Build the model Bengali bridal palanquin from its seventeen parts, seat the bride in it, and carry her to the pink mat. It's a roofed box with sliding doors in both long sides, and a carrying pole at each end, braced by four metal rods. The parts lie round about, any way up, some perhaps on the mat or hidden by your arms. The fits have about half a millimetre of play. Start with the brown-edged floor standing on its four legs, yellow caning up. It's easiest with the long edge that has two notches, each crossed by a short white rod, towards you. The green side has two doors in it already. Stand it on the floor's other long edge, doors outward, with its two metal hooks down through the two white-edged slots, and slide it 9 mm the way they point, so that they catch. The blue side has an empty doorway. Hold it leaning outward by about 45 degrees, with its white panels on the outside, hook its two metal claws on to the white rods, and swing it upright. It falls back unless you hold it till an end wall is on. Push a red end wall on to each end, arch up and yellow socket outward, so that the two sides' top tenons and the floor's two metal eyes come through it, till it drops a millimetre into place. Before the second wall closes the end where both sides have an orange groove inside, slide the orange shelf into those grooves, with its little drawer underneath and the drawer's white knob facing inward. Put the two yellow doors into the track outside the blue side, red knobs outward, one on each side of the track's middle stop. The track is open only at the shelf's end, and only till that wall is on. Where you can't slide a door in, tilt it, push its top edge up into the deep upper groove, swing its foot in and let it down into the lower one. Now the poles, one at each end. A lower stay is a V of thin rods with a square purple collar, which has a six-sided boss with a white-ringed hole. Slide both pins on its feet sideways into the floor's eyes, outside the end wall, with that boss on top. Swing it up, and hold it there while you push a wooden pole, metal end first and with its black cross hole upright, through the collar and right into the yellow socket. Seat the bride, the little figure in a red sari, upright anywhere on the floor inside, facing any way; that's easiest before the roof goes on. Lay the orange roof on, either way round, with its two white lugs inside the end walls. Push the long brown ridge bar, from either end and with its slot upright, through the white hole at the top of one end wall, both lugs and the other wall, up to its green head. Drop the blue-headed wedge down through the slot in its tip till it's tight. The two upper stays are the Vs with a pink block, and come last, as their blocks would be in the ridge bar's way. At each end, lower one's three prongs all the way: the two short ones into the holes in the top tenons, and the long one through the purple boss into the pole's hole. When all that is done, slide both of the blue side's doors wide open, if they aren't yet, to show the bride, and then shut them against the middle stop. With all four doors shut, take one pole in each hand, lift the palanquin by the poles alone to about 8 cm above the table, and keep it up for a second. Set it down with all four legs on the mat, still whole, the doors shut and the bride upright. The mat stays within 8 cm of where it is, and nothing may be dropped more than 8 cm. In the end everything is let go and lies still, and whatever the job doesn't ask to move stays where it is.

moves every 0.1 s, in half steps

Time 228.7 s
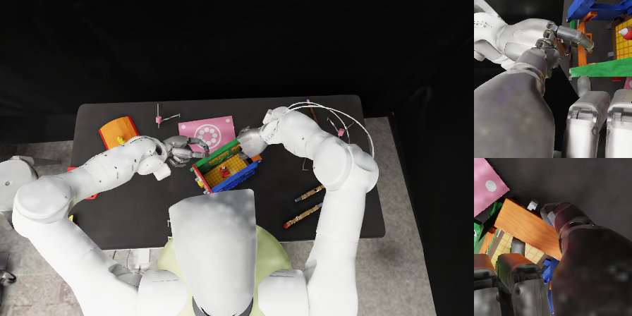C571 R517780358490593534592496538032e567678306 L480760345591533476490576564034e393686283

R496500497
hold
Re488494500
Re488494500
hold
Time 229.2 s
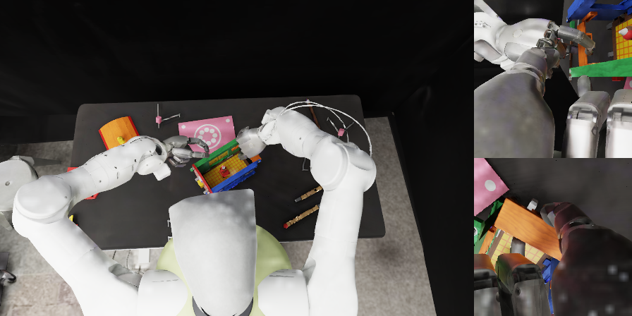C571 R517780358492593535592494538032e565677306 L480760345591533476490576564034e393686283

hold
hold
hold
hold
hold
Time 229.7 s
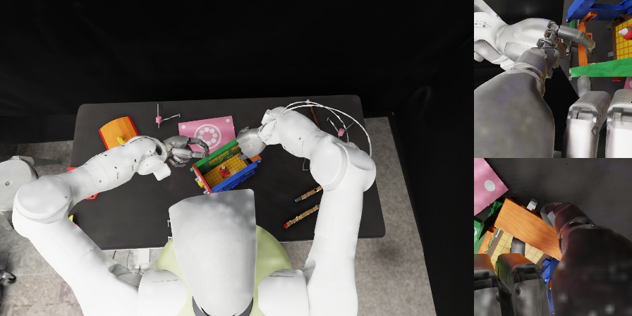C571 R517780358492593535592494538032e565677306 L480760345591533476490576564034e393686283

hold
R496500497
R494500497
R494500497
R494500497
R496500497
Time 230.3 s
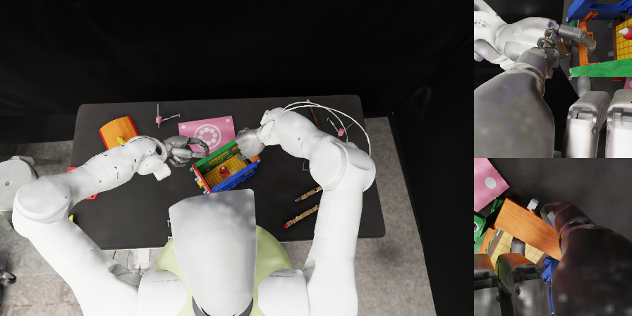C571 R516780357492593535592494538032e564676306 L480760345591533476490576564034e393686283

hold
hold
hold
hold
R500498500
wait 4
R498500500
R494500497
R493500495
R494500497
R494500497
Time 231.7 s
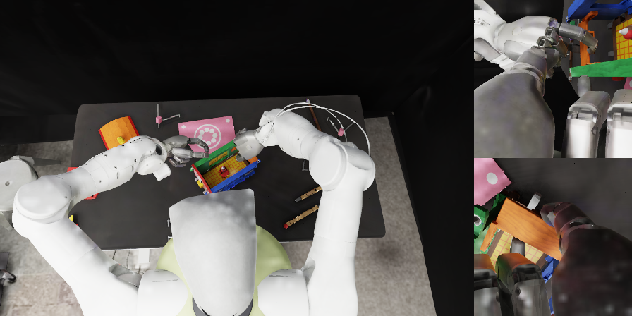C571 R515779356492594534592494538032e564676306 L480760345591533476490576564034e393686283

R494500497
hold
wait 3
R498500500
R496500497
R495500495
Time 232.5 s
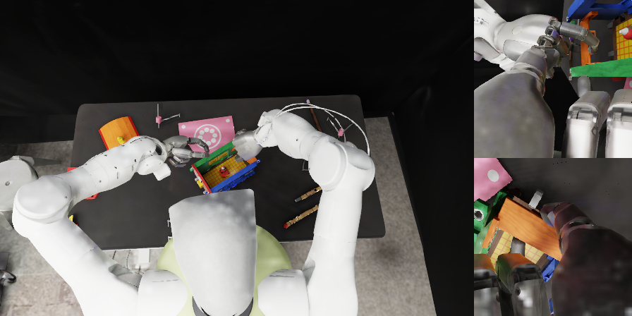C571 R514779356492594534592494538032e563675306 L480760345591533476490576564034e393686283

R492500497
R494500497
R496500497
R494500497
R492500497
